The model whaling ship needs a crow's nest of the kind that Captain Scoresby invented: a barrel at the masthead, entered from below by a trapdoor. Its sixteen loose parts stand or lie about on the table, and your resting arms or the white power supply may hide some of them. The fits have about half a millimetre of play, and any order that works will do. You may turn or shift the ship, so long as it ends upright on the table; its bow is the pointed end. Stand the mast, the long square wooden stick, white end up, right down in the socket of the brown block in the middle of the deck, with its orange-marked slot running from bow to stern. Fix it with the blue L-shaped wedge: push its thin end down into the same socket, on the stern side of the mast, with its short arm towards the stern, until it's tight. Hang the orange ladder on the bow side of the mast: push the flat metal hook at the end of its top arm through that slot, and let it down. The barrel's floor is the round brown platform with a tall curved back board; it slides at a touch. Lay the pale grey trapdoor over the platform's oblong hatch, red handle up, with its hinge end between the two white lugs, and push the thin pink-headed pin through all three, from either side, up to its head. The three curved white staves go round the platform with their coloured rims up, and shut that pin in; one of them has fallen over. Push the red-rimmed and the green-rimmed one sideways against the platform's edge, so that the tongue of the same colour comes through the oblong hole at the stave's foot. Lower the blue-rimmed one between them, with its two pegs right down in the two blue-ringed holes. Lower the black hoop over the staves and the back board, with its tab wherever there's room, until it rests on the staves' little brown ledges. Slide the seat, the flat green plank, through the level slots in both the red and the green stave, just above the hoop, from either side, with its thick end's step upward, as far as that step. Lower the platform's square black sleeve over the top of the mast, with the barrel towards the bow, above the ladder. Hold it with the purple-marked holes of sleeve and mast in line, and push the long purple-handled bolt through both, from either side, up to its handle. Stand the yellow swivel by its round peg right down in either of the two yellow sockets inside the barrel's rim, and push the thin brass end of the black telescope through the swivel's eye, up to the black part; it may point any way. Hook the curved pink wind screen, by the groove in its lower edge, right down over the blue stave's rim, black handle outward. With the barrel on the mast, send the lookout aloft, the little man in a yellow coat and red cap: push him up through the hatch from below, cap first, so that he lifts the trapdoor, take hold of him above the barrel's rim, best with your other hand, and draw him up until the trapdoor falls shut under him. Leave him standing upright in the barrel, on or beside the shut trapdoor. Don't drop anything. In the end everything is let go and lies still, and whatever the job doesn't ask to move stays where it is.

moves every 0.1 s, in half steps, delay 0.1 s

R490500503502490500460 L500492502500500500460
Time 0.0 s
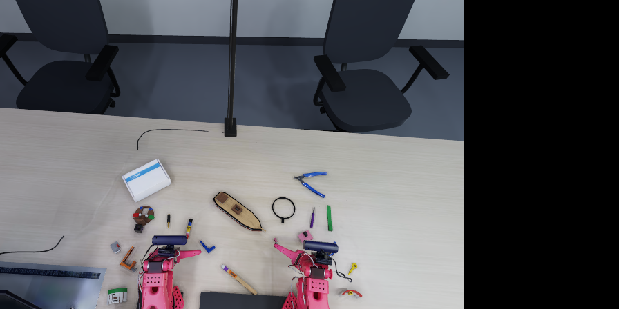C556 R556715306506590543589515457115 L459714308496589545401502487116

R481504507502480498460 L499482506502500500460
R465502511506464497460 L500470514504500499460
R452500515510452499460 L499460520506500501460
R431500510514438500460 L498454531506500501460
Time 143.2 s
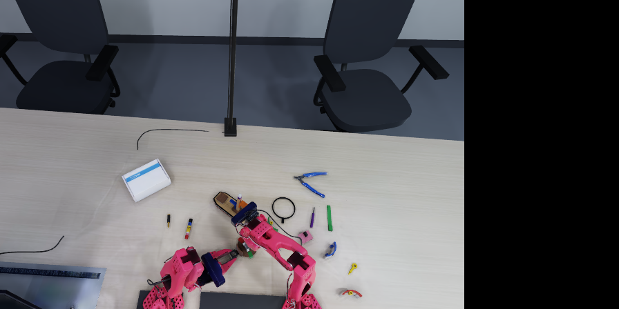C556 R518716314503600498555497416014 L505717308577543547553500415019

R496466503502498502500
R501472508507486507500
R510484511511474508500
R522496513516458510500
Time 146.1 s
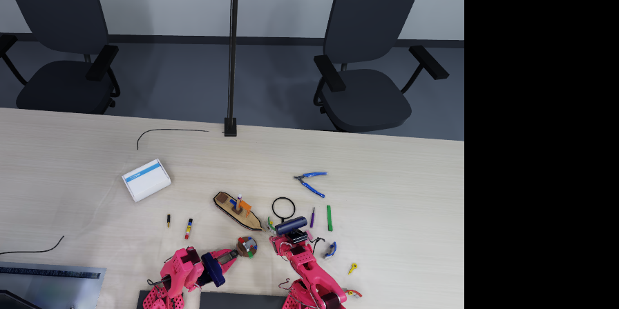C556 R536713319483586549593498536019 L505717308577543547552500415019

R506502499451500483500
R505500503455500482500
R505500503457500484500
R502500502464500487500
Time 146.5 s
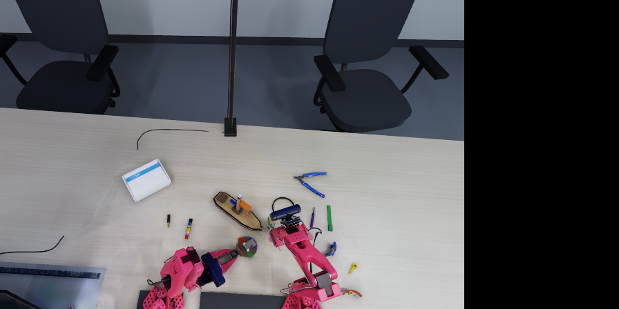C556 R537714319496599515593498536020 L505717308577543547552500415019

R503500504472500490500
R503506504483500494500
R501512504494500499500
R500518500
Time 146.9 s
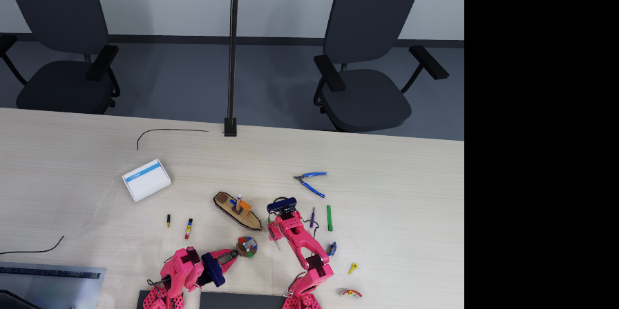C556 R538716319501600500593499536020 L505717308577543547552500415019

R500520498498500500500
R501518496
R501514496
R495508497
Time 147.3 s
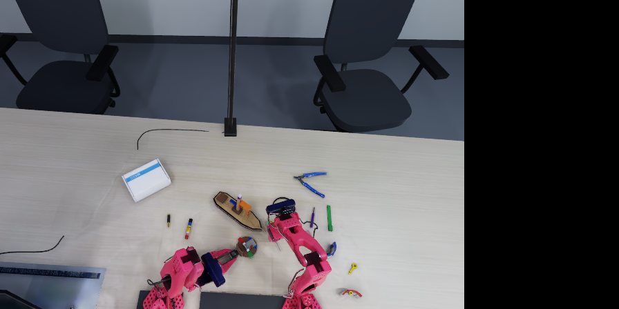C556 R538719319501600501593499536020 L505717308577543547552500415019

R491504495
R490502498
R491502495
R493502495
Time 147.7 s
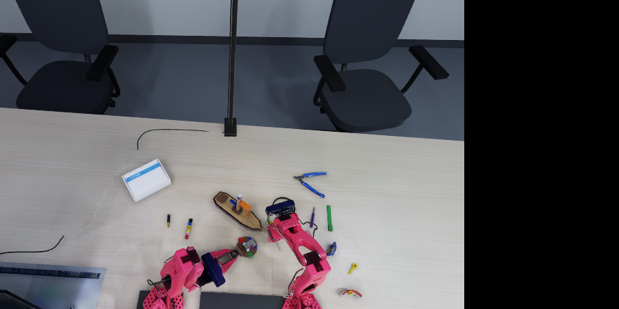C556 R537720319501600500593499536020 L505717308577543547552500415019

R494500499
R494500499
R496500499
R496500499
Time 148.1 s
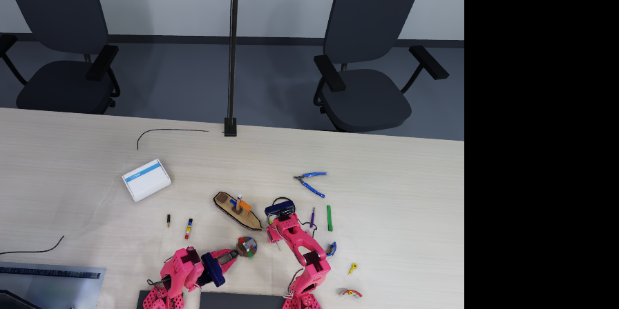C556 R537720318502600500593499536020 L505717308577543547552500415019

R496500501
R498500500500500500481
R500500500500500500481
R500500500500500500491
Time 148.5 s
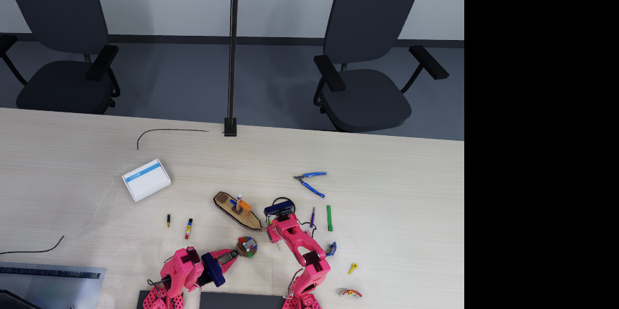C556 R537720318502600500593499536005 L505717308577543547552500415019

hold
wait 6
R498486502502500500496
R497474507504500501496
R496472503502508502496
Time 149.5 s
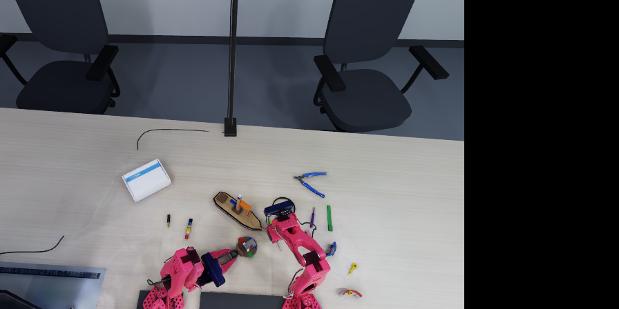C556 R537718318502600499593499536005 L505717308577543547552500415019

R494468501504516501496
R491478493507536505496
R487488492511556508496
R485496484510564511496
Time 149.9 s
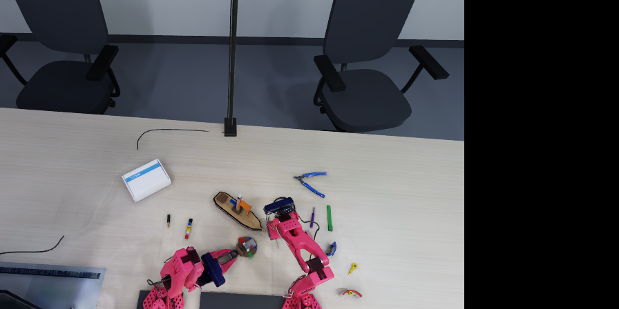C556 R535714318499600505600500508005 L505717308577543547552500415019

R484494486510568513496
R486494486509570517496
R486494486509574519496
R485496484506574523496
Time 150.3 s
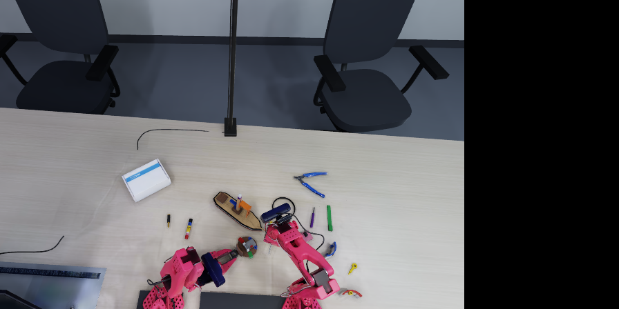C556 R532712315493599515588513454005 L505717308577543547552500415019

R488498486506572525496
R489498483504570528496
R489500481500570528496
R489502483497570531496
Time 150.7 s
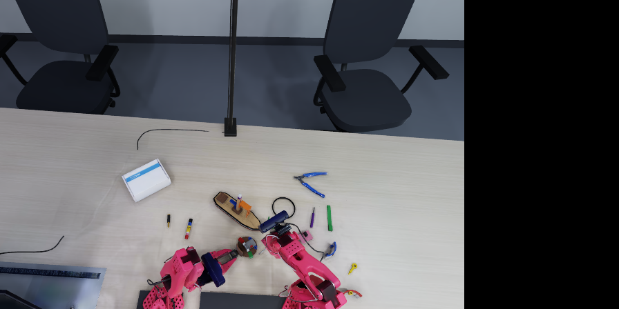C556 R529711312485596525545529415005 L505717308577543547552500415019

R491502483495570533496
R493504483495568535496
R491506481491566538496
R491508481488566538496
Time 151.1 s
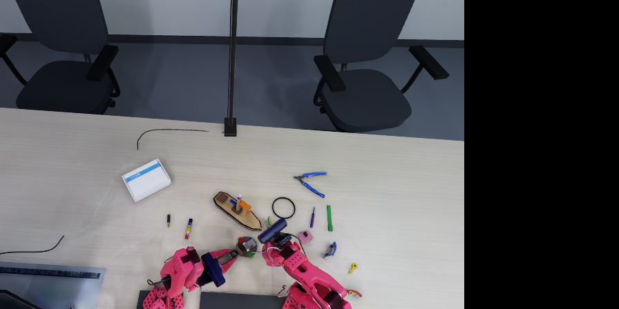C556 R527712309475591532485529405005 L505717308577543547552500415019

R491508483486564541496
R491508483486564543496
R491510481482560543496
R493510483483550535496
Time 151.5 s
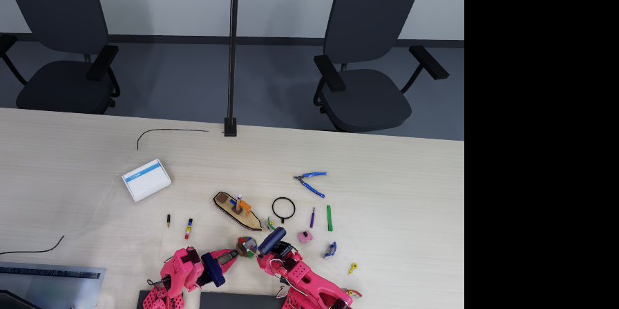C556 R525713306464586537434505425005 L505717308577543547552500415019

R494510487484540529496
R495508491489528522496
R497506494492518513496
R497502496497508507496
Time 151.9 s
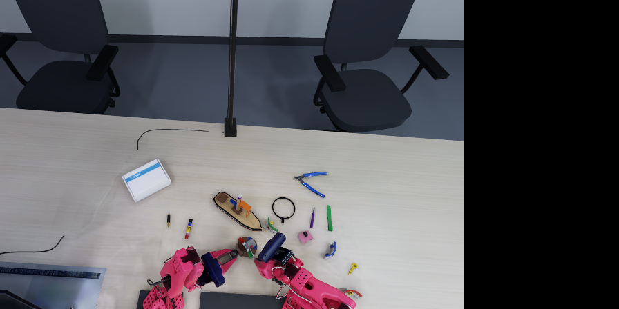C556 R524714304459583539419487443005 L505717308577543547552500415019

hold
hold
hold
hold
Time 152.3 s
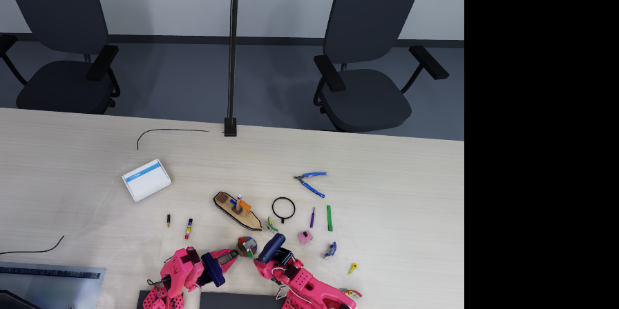C556 R524714304459582539419486443005 L505717308577543547552500415019

hold
hold
R504504497493500493496
R505504495488500486496
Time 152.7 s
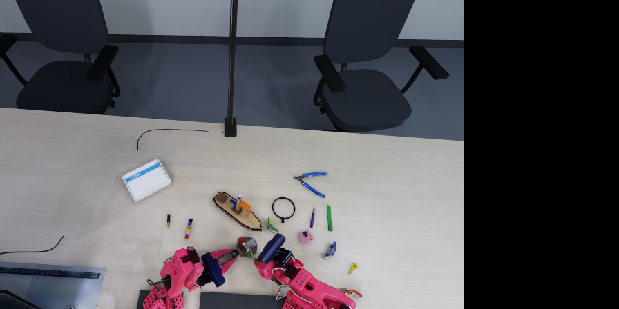C556 R524715303460584537419487443005 L505717308577543547552500415019

R507504493478500477496
R509506491471500470496
R507506491471500468496
R505504493473500470496
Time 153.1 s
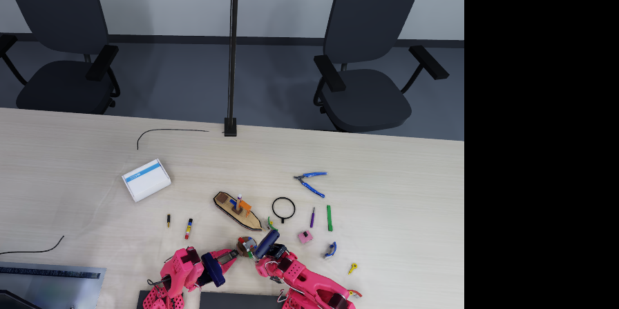C556 R526717301478595521417493445005 L505717308577543547552500415019

R503504495478500475496
R502504498481502481496
R501506504490500489496
R496508511
